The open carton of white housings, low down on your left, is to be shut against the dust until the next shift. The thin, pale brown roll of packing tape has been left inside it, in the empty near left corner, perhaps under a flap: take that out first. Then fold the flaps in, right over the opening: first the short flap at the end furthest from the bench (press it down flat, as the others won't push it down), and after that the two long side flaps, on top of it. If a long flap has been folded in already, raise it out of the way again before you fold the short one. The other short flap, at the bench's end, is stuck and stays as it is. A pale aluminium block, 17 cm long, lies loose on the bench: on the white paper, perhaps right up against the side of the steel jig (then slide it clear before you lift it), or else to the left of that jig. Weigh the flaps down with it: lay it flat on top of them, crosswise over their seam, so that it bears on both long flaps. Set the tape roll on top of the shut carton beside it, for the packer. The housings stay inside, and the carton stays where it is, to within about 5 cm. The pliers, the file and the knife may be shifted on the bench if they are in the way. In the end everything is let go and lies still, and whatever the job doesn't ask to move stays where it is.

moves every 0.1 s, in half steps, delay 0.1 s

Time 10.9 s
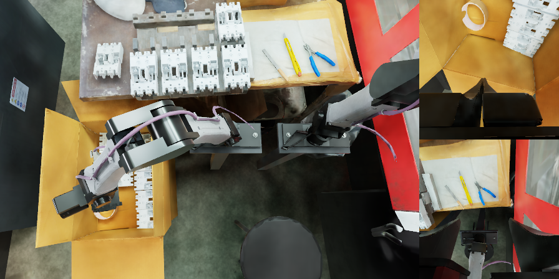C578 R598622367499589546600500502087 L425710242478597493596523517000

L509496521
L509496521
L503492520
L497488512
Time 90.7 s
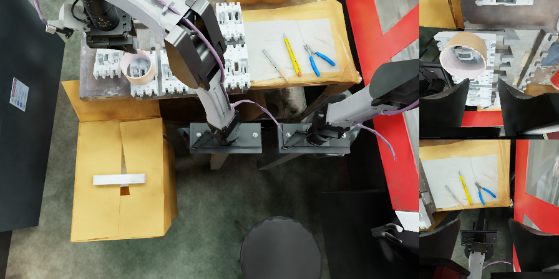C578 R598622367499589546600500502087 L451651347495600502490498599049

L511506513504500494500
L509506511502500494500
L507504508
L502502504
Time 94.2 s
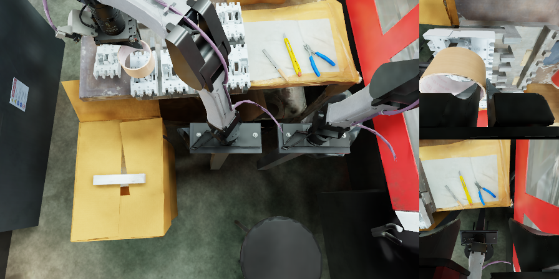C578 R598622367499589546600500502087 L454656349497600504490496599008

L488492505
L490496503
L494500500
hold
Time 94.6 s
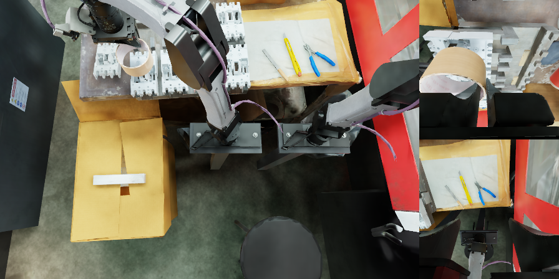C578 R598622367499589546600500502087 L453655349496600504490496599008

hold
hold
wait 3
L480502477
L461504454
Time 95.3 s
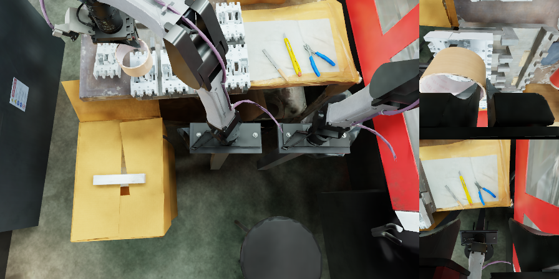C578 R598622367499589546600500502087 L452655348497600504489495599008

L446506437498500500493
L461506454
L463506458498504498493
L459506453496506498493
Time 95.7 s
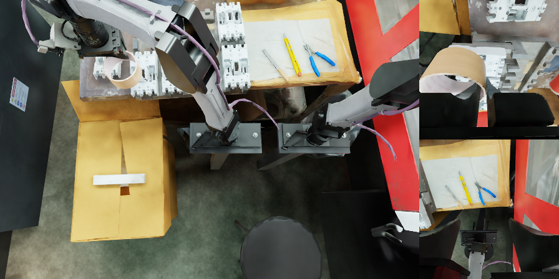C578 R598622367499589546600500502087 L444656339497600504487496599008

L446506439
L461506454
L461506454498504500493
L457506451
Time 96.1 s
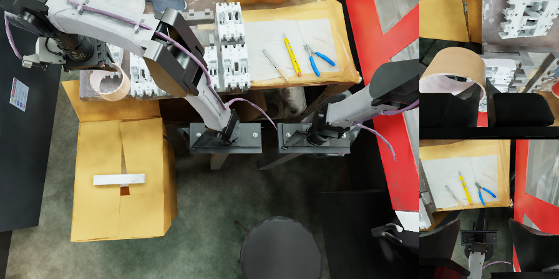C578 R598622367499589546600500502087 L436657331498600503487497599008

L446508439496502500493
L461508454
L463514456496506498493
L459520453498506498493
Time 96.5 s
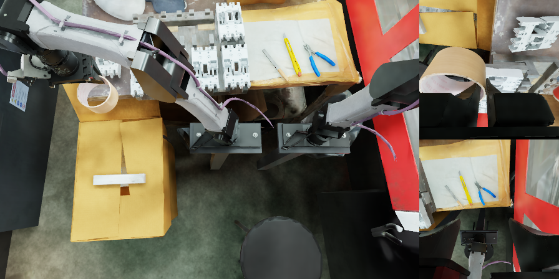C578 R598622367499589546600500502087 L427659322499600502486498599008

L450528441
L467524454
L471534462
L470544464496504502493
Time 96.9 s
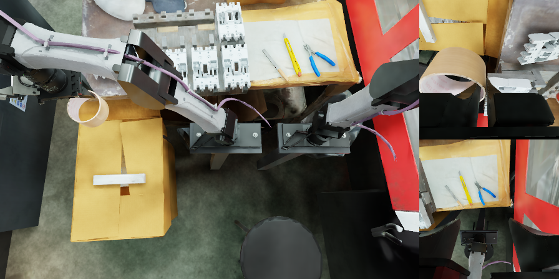C578 R598622367499589546600500502087 L422663314501600502486498599008

L463558456
L480550465
L492564470495502492493
L492576472498504494493
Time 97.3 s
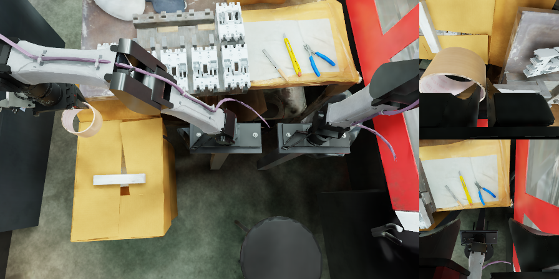C578 R598622367499589546600500502087 L416669309498600502486498599008

L492590468498504494493
L502572474497502492493
L504572476497502492493
L499576478498502494493
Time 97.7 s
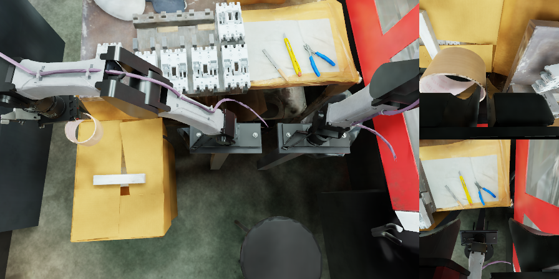C578 R598622367499589546600500502087 L413680304498600502486498599008

L496590472498502494493
L507574478497502490493
L509574477497502492493
L501576478
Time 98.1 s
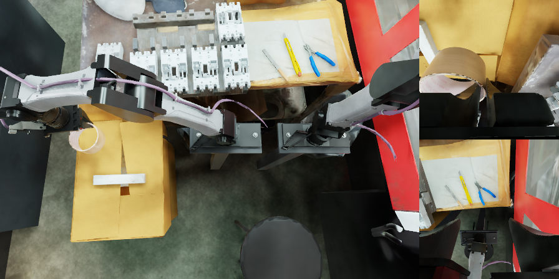C578 R598622367499589546600500502087 L411691301498600502487498599008

L498588472498502494493
L511574477497500490493
L513572485497500492493
L509566491
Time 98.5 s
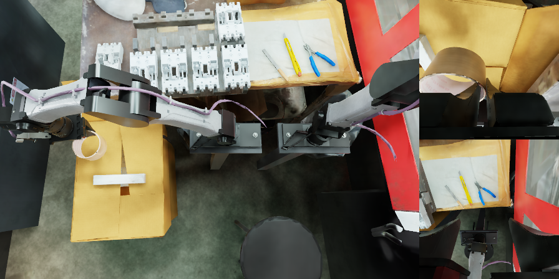C578 R598622367499589546600500502087 L409702297498600502486498599008

L509566491
L518560493497502492493
L520552493497502492493
L516546497498500494493
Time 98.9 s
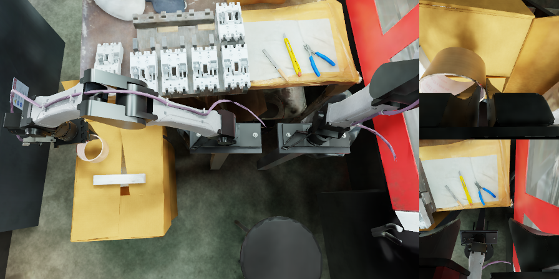C578 R598622367499589546600500502087 L408710297498600502487498599008

L514540497
L518540497498500494493
L518538497498500494493
L518536497498500494493
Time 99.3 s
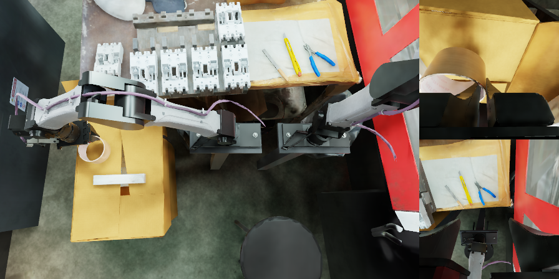C578 R598622367499589546600500502087 L408713297498600502487498599008

L518536497498500494493
L518534497498500494493
L518528497498500494493
L518524497498500494493
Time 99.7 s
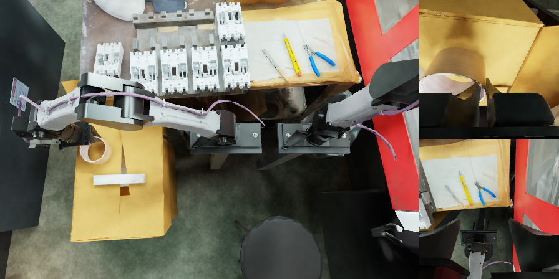C578 R598622367499589546600500502087 L408716297498600502487498599008

L518520497
L518518497
L518518497
L518518497
L514514497
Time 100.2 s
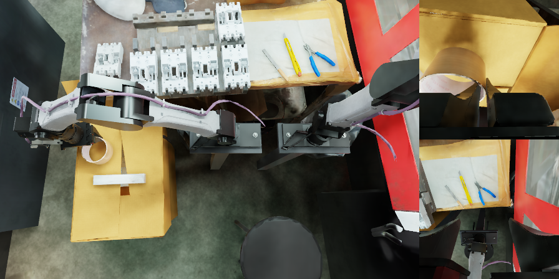C578 R598622367499589546600500502087 L410718297500600502487498599008

L508508497
L502504498
hold
hold
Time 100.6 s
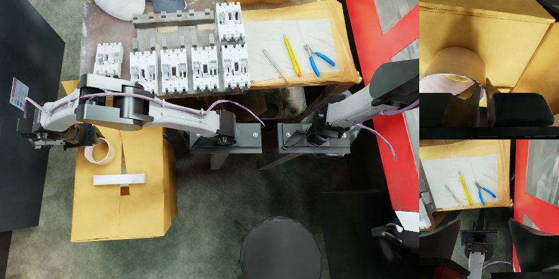C578 R598622367499589546600500502087 L410718296501600501487499599008

hold
hold
L500500500500500500531
L500500500500500500531
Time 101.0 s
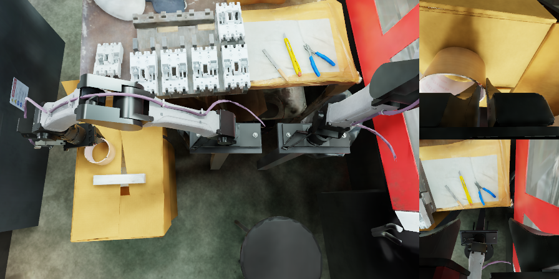C578 R598622367499589546600500502087 L410718296501600501487499599026

L500500500500500500522
hold
hold
hold
L500472502500500500518
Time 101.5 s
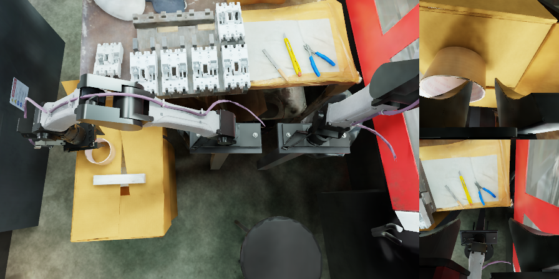C578 R598622367499589546600500502087 L410718296501600500487500599038

L500444502500500500518
L498396502500500502517
L482352501501500510508
L462364501501500520512
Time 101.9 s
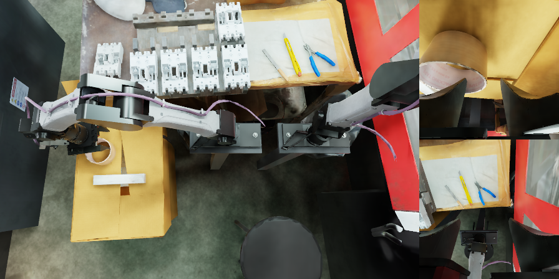C578 R598622367499589546600500502087 L416712296511599501487501599062

L454348501500500526508
L472340502501500518500
L478376501501500514500
L470412502499500520500
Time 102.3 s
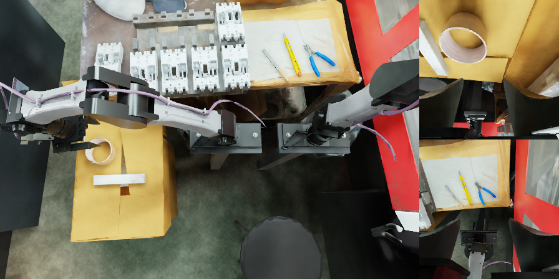C578 R598622367499589546600500502087 L413694296507600501487500599070

L480444501501500516500
L488456501501500510500
L488456501501500510500
L488456501501500512500
